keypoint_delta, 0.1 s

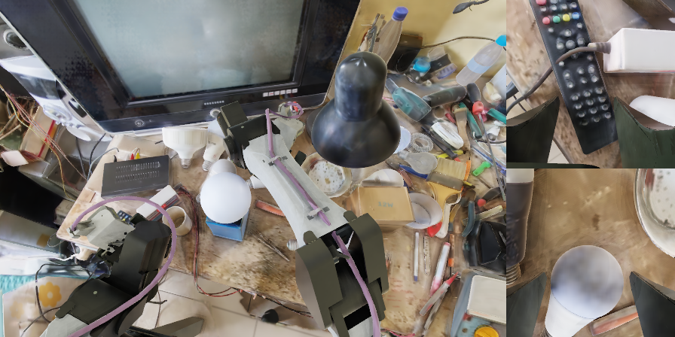R 51 596 284, 45 83 34, 76 -15 -64, 84. L -244 603 121, -42 64 64, 72 -20 67, 56. Camera 628, 0 89 45, 100 0 0

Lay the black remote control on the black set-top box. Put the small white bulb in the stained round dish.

R499497501513498490488503511 L503500503485507489494493499
